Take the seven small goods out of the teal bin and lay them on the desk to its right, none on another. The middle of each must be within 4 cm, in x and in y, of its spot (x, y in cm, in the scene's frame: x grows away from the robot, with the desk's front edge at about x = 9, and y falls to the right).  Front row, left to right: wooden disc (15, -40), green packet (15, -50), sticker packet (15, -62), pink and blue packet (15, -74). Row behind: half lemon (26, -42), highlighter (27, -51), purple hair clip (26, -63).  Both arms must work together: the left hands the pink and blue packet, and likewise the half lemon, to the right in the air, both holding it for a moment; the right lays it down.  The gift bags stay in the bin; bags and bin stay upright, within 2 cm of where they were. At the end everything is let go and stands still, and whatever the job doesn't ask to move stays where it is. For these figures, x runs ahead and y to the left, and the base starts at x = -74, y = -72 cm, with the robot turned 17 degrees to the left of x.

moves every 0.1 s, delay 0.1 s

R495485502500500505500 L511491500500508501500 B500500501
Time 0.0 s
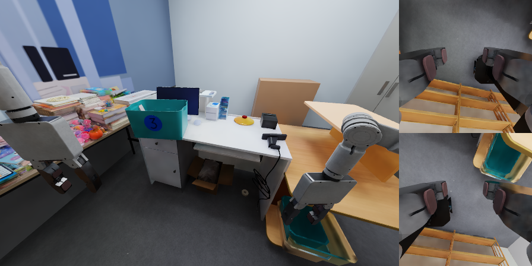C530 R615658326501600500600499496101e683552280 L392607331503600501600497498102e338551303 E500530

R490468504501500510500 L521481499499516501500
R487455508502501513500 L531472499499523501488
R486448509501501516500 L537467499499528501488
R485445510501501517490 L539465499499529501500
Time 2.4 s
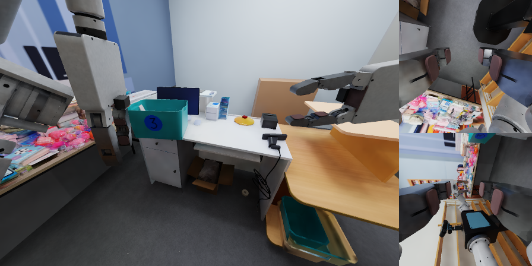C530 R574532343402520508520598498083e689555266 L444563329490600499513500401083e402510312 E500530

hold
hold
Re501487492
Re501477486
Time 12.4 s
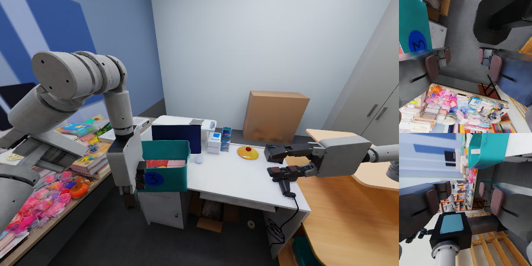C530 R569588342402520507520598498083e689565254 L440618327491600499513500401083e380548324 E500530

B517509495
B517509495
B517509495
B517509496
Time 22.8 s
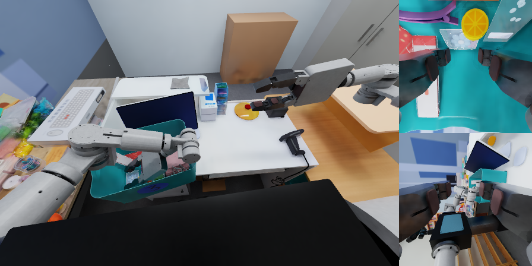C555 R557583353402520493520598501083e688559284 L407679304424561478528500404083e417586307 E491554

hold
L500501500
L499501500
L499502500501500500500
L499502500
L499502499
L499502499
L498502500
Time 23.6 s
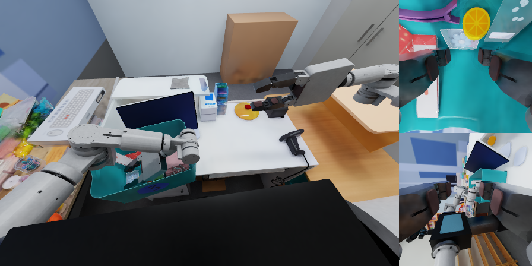C555 R557583353402520493520598501083e688559284 L406679304424561479528501404083e417586307 E491554

L498502500e496507498
L499502500501500500500e496508498
L500503499
L499503499
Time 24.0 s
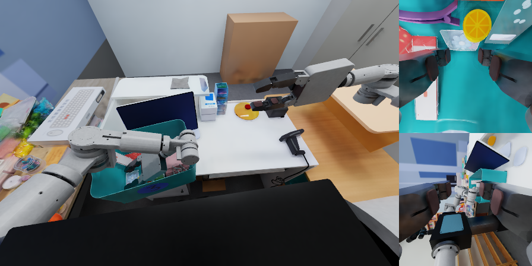C555 R557583353402520493520598501083e688559284 L406681304424561479528502404083e416588307 E491554

L499502499
L499502500
L499502500
L500502500
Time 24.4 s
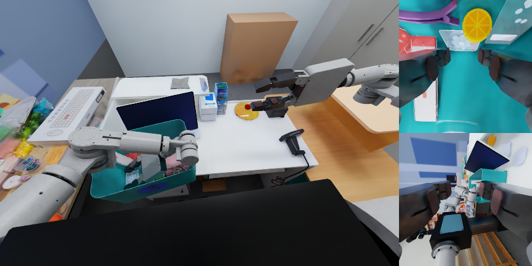C555 R557583353402520493520598501083e688559284 L406681304424561479528502404083e416588307 E491554

L500502500
L500502500e498506498
L500502500e498507498
L500502499
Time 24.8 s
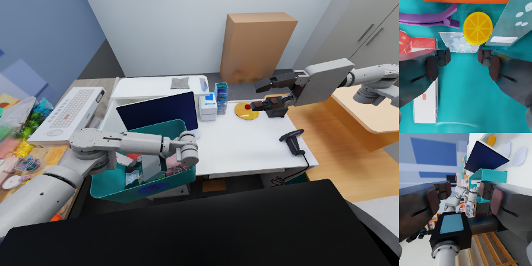C555 R557583353402520493520598501083e688559284 L406682304424561480528502404083e416590306 E491554

L500502499
L500500500
L500500500
hold
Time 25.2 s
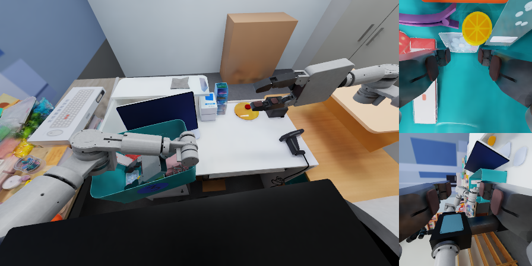C555 R557583353402520493520598501083e688559284 L406682304424561479527502404083e416590306 E491554

hold
L499499500
L499498500
hold
L500500500498500499500
L500501501497500499500
L500501500497500499500
hold
L500500501
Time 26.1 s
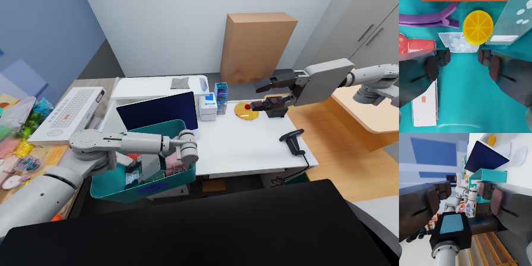C555 R557583353402520493520598501083e688559284 L405682304424561478528499404083e415590306 E491554

L500500501498500500500
L500500500
L500501500498500499500e499505498
Le499505498
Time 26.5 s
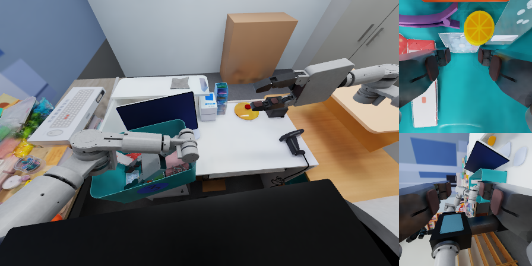C555 R557583353402520493520598501083e688559284 L405682305425561476528497404083e416590306 E491554

L500501499498500499500
L500500500500500500500
hold
hold
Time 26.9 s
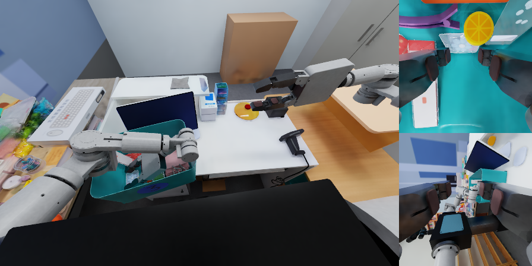C555 R557583353402520493520598501083e688559284 L405683305425562476528497404083e415591306 E491554

hold
L500501500500500500496
L500502500502500501500
L500501500501500501492
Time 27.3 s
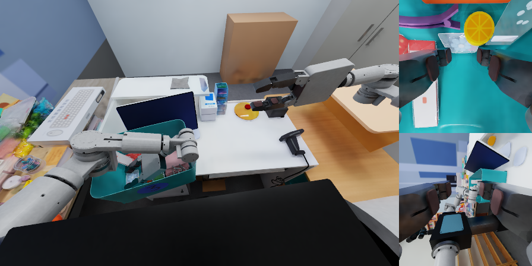C555 R557583353402520493520598501083e688559284 L405683305425561477528498404077e415591305 E491554

L499501499500500500491
L500500500 B500500500
L500500500
L500502500
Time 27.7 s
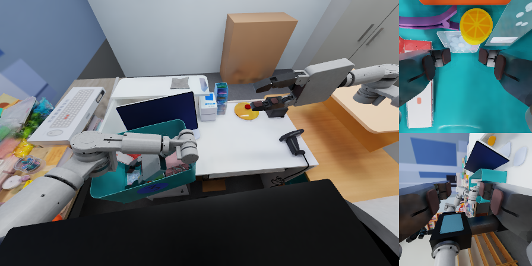C555 R557583353402520493520598501083e688559284 L405683304425562477528498404068e415592305 E491554

hold
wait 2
L500498500
L500496500
L500492500
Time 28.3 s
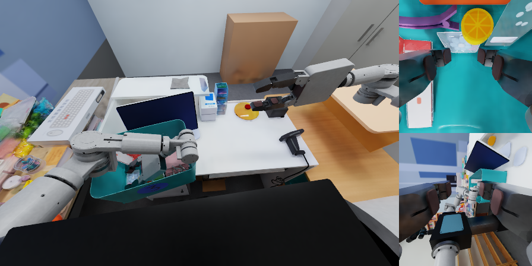C555 R557583353402520493520598501083e688559284 L405683304425562477528498404068e415591305 E491554

L499489500
L499483500
L499477500
L499478501
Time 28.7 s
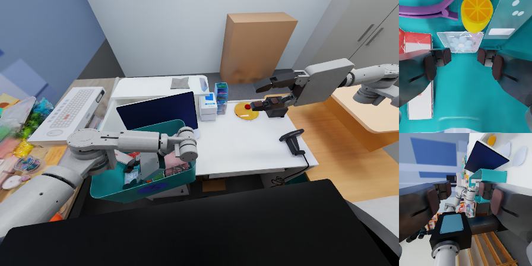C555 R557583353402520493520598501083e688559284 L405676304425561477528498404068e413589307 E491554

L499482501
L499491500
hold
hold
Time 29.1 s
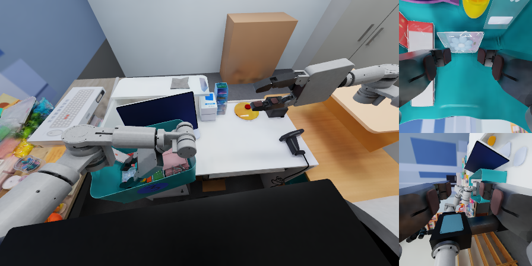C555 R557583353402520493520598501083e688559284 L405671304425562477528498404068e412586308 E491554

hold
L509492504501500497500
L517484508503500494500
L526475512504499490500
L534468514504499488500
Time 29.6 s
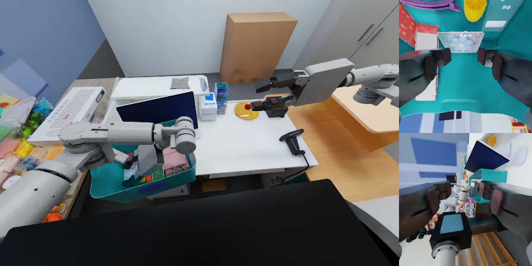C555 R557583353402520493520598501083e688559284 L412665306431569478528498404068e411580309 E491554

L538464517506500487500
L540462518506500485500
L541462518505500484500
Re500506499 L542463518506500484500
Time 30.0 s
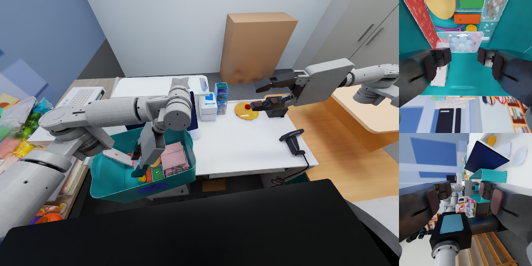C555 R557583353402520493520598501083e688559284 L426651313445582483529500404068e409569312 E491554

Re500507499 L544464518506502480500e481463503
L544464518505504476500e469467502
L542464520506505475500
L543466518506505475500
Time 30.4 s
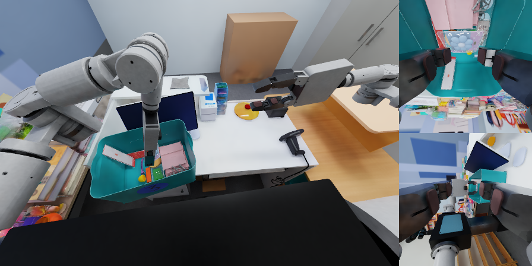C555 R557583353402520493520598501083e688561284 L446636320474596491525498403068e401556313 E491554

L544467517505505475500
L544467518505505476500
L544469518505505476500
L546470517505505475500
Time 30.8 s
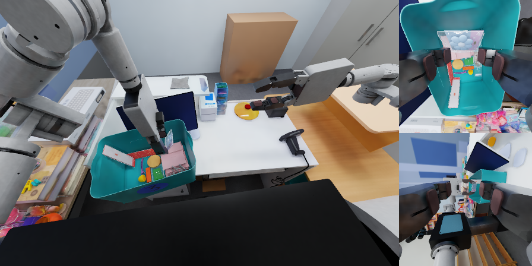C555 R557583354402520493520598502083e688561284 L466622327511599500515498401068e388556312 E491554

R493506498 L546474518505504476500
R486511496 L548477518504504477500
R478517494500499500500 L549481517502502480500
R473521493500498501500e495517509 L550484518501500484500
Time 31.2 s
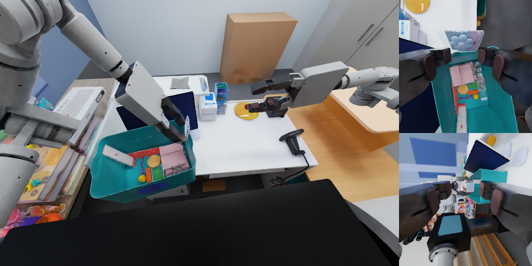C555 R551587353402521493521598502083e688563285 L490610336549587505509500400068e381566311 E491554

R477517493e496517508 L552487518501500485500
R482514495 L553491517501500485500
R491507497 L551493516501500486500
R498501498 L548493515501500486500e509522497
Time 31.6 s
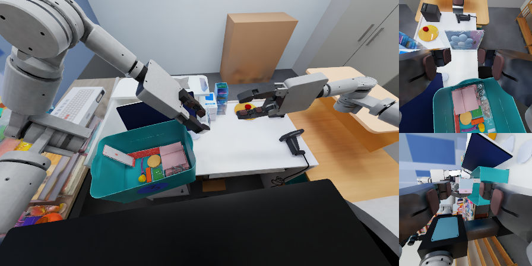C555 R543593350402520491520598502083e687567287 L514605344567574506509501400068e384576310 E491554

L538495512501500489500e507517497
L528498509501500492500
L514500504500500496500
Re499505501 L502501500
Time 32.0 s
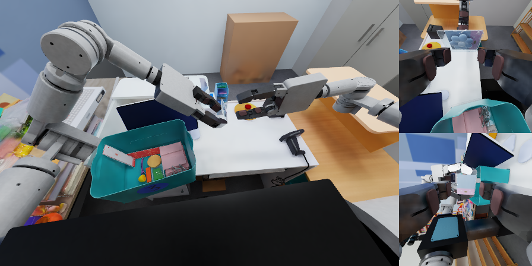C555 R543593350402520491520598502083e687567287 L526603348576565507509500400068e387582309 E491554

Re499505501
hold
hold
hold
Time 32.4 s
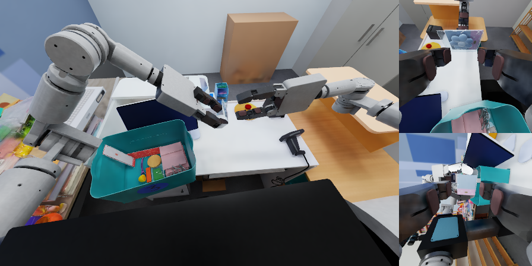C555 R543593350402519492519598501083e687568287 L526603348576564507509500400068e387583309 E491554

hold
R493503499
R486506498
R482507497
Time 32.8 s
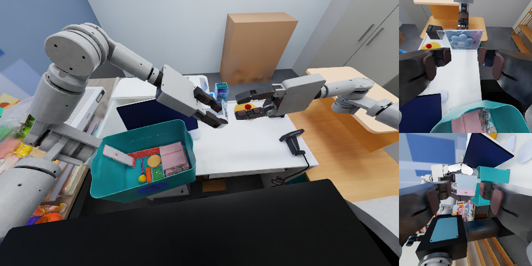C555 R541594350402520492520598502083e686569288 L527603348576564507509500400068e387583309 E491554

R479507497
R482505497
R486503497
R488502498e495513505
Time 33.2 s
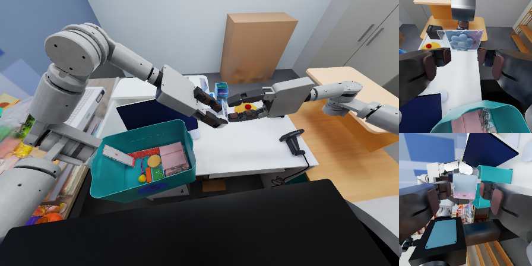C555 R533597349402520492520598502083e685573290 L526603348576564507509500400068e387583309 E491554

R488502498e495515505
R493501499500500500493
R498500499499499500493
hold
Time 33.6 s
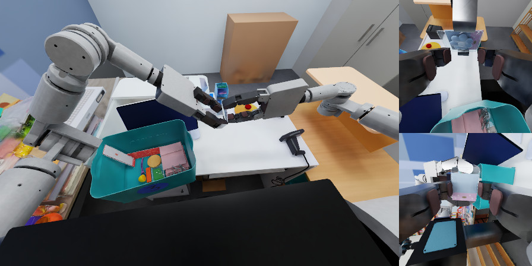C555 R530598348402520491520598501075e684576291 L526603348576565507509500400068e387583309 E491554

hold
hold
R500500501501500500492
R500500501500500500492
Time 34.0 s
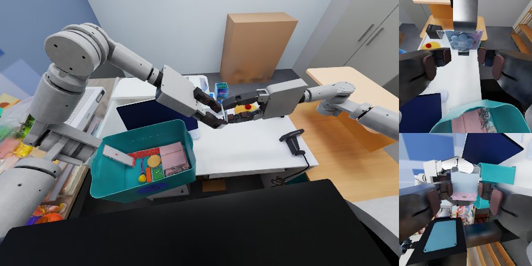C555 R530598348402520490520598501072e683576292 L526603347576565507509500400068e387583309 E491554

R499500500500500500506
hold
hold
hold
